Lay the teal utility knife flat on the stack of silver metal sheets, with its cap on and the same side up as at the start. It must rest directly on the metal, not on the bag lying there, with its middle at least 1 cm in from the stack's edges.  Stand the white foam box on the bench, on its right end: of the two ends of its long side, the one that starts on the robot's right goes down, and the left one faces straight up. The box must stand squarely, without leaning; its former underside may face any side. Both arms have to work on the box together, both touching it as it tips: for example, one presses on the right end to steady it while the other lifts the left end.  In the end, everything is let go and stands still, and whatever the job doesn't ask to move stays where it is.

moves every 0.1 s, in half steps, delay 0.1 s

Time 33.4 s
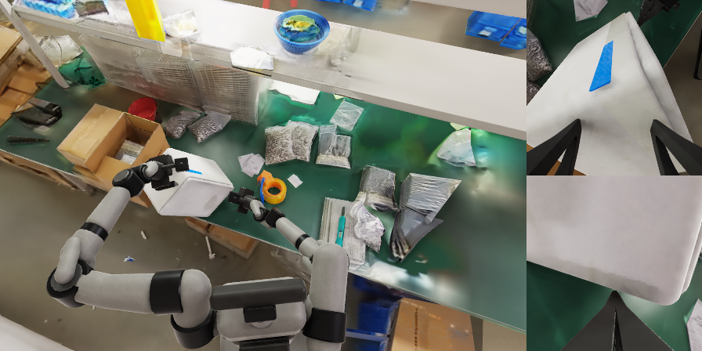C560 R461805407420535550534458584000e551754322 L423740397528589536517532407064e397678292

R530504464 L530520511487504500500
R526482458 L546522525481506500500
R515484469 L542522519485504499500
R520494480 L542526519485504499500
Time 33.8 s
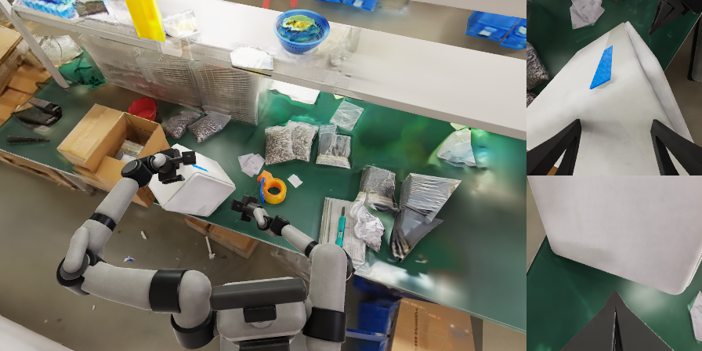C560 R464802400420535550534458584000e560754317 L431740403530590530514527405064e399681300

R524494475 L540528525481502500500
R522486469 L556530533481504500500
R524488475498500499514 L560534534481504500500
R526486475498500499509 L556536535479502499500
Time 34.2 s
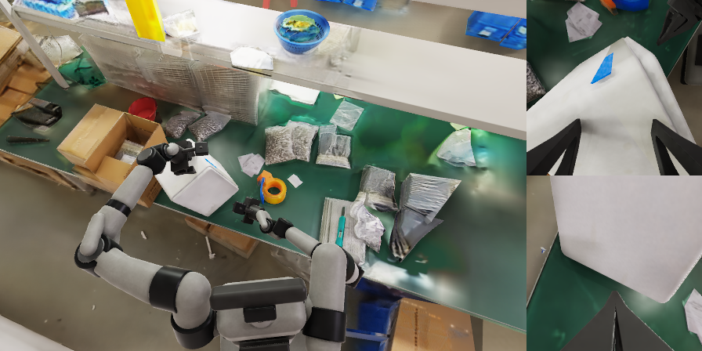C560 R468797395420535550534458584005e567752314 L441741412531593520511517402064e406686313

R525488477499502497507 L549538528480502497500
R528482476499502497526 L548540528481502500500e545538558
R533478473496500499526 L547544529479500499500
R539474480497500497540 L543544524482498498500
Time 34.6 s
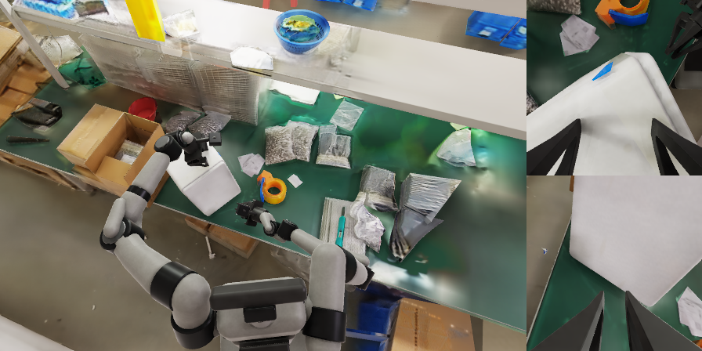C560 R473792391420535549534459584039e574749312 L452744420534594511510508401064e415691324

R541474487499502497529 L531538513485500499500
R538468490499502497540 L510528501487498502500
R534464493499502497530 L505524498490500503500
R523478500499500497517 L498506493493500502500
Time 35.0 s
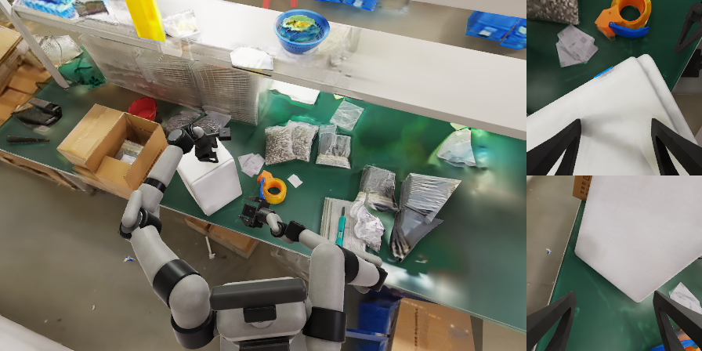C560 R478786388420535549534460585086e580745311 L456746422534594508510504401064e420692329

R512496502 L495488490493500502500
R506504502 L490462481493498502500e497462490
R506504500 L487446478e491454484
R506504500 L486446486
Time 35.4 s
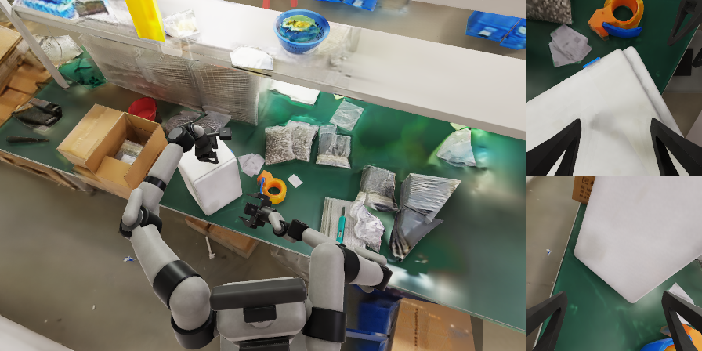C560 R478784388420535549534459585088e582743311 L455742419533594504510500401064e420689328

R506504502 L487458483
R504504501 L494472476
L492478476
L488484479
